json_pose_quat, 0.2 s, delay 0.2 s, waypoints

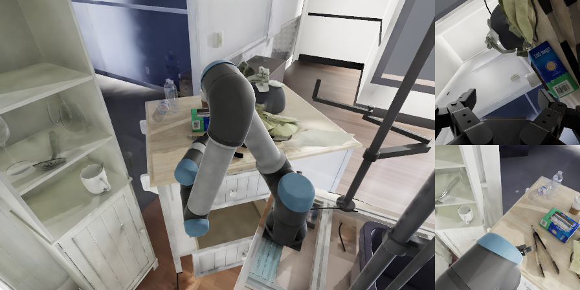R 382 -151 812, 16 -99 -2, 50 10 -86, 85. Camera 10 575 1344, 35 -72 -60, -90 -43 0
{"arm": {"position": [0.382, -0.151, 0.812], "rotation": [0.237, 0.135, 0.703, -0.657], "gripper": 0.085}}

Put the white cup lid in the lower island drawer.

{"arm": {"position": [0.450, -0.318, 0.853], "rotation": [0.250, 0.003, 0.740, -0.624]}}
